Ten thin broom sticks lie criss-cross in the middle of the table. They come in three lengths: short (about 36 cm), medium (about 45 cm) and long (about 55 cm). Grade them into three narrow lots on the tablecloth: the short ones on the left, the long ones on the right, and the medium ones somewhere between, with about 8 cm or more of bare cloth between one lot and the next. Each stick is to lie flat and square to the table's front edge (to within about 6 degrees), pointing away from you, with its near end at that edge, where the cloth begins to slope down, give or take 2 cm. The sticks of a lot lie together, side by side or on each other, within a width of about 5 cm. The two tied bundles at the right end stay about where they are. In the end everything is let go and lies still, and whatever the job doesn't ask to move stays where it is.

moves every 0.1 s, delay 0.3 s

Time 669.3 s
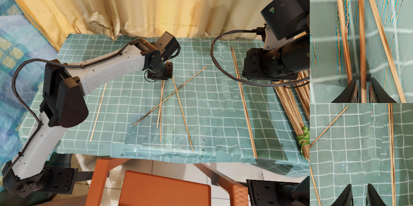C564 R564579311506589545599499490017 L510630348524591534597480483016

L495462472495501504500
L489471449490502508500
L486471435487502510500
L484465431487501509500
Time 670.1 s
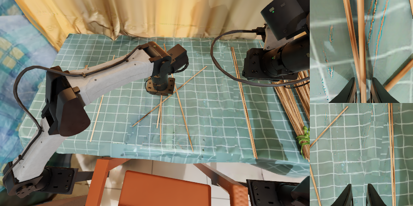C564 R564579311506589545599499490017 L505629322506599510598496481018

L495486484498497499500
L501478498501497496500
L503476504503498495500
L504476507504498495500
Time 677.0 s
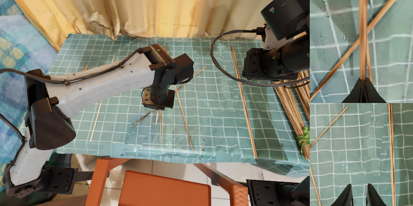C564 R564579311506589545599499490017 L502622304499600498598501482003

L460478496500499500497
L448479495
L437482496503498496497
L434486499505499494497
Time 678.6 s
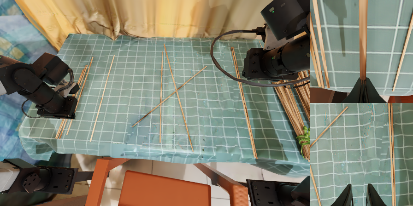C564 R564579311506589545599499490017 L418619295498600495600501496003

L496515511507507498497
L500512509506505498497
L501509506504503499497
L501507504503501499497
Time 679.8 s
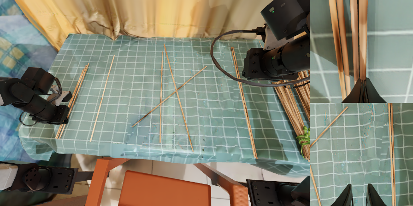C564 R564579311506589545599499490017 L407630295500600499599500490003

hold
hold
L501500499500500499519
L501500500500500499519
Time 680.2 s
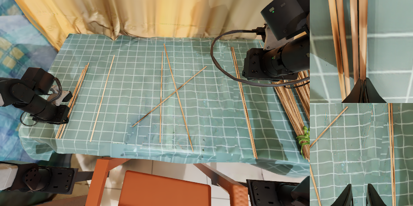C564 R564579311506589545599499490017 L407630296500600500599500490003

L500500500500500500514
hold
hold
hold
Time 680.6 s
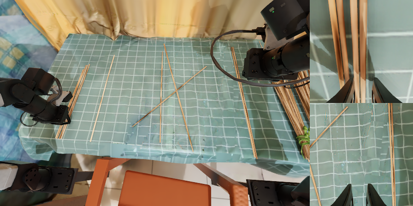C564 R564579311506589545599499490017 L407630295500600500599500489021

L500497500
L500494500
L500481500
L501469500
L512466503501503500500
L523470503500506500500
L547483501498512500500
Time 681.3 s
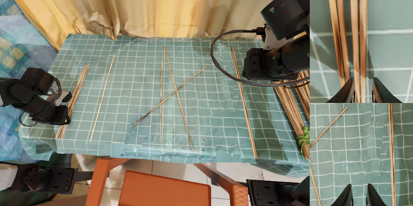C564 R564579311506589545599499490017 L407629295500600500599500489021

L564491502497515501500
L577497506497516501500
L580499509498515501500
L581498512499515501500
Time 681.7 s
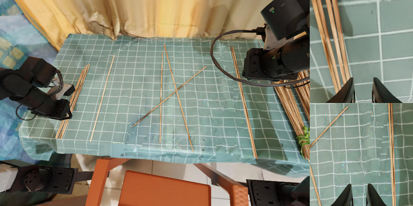C564 R564579311506589545599499490017 L417621298500600502598500478021

L582497512500516500500
L582498511499516500500
L581499509499517501500
L579500508498518502500
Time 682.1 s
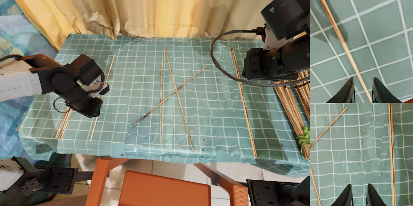C564 R564579311506589545599499490017 L445621301500600501589500455021

L577500506498518502500
L564505503498517503500
L552511500497515504500
L532514497497512505500
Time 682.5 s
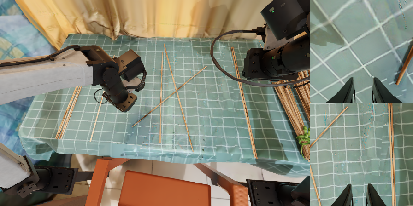C564 R564579311506589545599499490017 L474620306502600502578500438021

L519514496497509505500
L506509495497505504500
L502504495498503503500
L501502496498502502500
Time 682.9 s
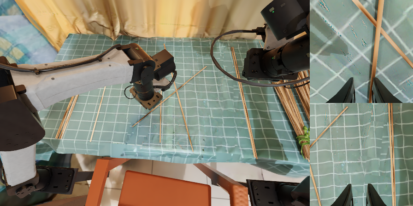C564 R564579311506589545599499490017 L492623308502600502568500427021

L501502496498502502500
L501503496
L501504496
L501504496
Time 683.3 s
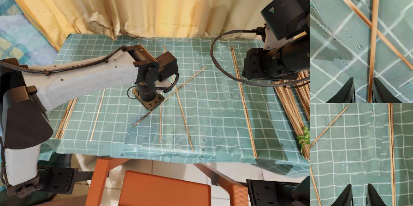C564 R564579311506589545599499490017 L493624308501600501566500425021

L501503497
L501500498
hold
hold
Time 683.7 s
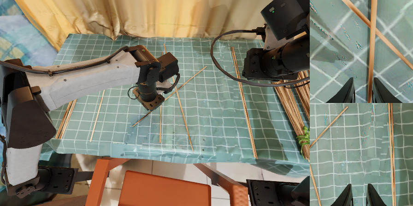C564 R564579311506589545599499490017 L493625307499600500566500425021

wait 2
L502502499
L503505497
L504510496
L504515496
L502519498
L500521499
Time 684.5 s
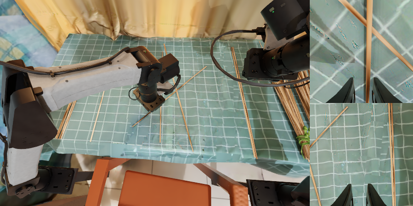C564 R564579311506589545599499490017 L494625306499600499565500424021

L500519500
L500516501
L501513501
L500511501
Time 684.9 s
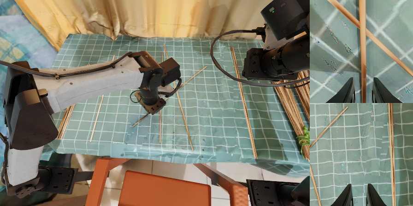C564 R564579311506589545599499490017 L494628305499600499564500423021

L499510500
L498509499
L498509499
L498508499
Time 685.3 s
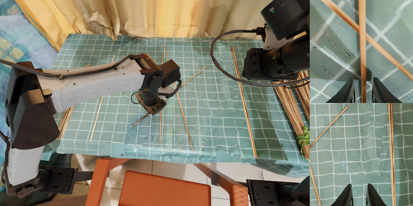C564 R564579311506589545599499490017 L495630306500600499564500423021

L499508500
L499506500
L500504500
L500503500
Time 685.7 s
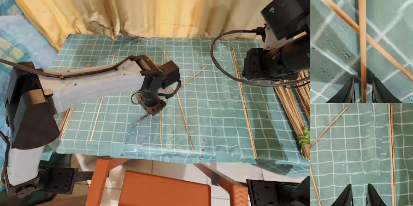C564 R564579311506589545599499490017 L495631306499600499564500423021

L499503500
L498503499
L498503500
L498503499
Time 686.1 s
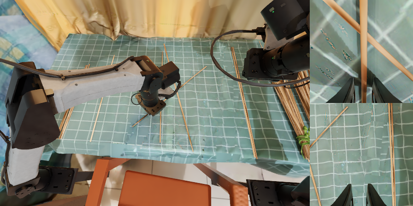C564 R564579311506589545599499490017 L494632305499600499565500424021

L498503499
L499503500
L499503500
L499503499
L499503499500500501479
L498503499500500501479
L498502499500500501493
L499500499
hold
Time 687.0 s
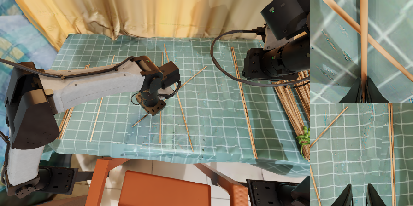C564 R564579311506589545599499490017 L495631306500600500565500424005

L498500499
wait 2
L499495499
L499490499
L499478499
L499466499
L500462499
L502463500
L500473499
